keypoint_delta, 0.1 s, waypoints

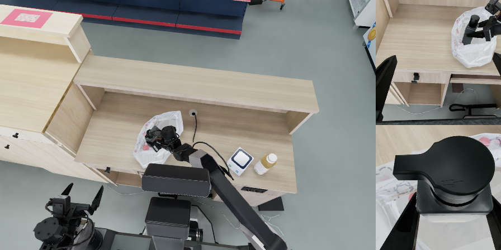R -171 954 465, -71 50 50, 58 1 82, 60. L -354 736 155, 9 26 96, 100 -5 -8, 106. Camera 1030, 2 87 50, 100 -2 0

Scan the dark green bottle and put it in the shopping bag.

R500500500486500480514500520
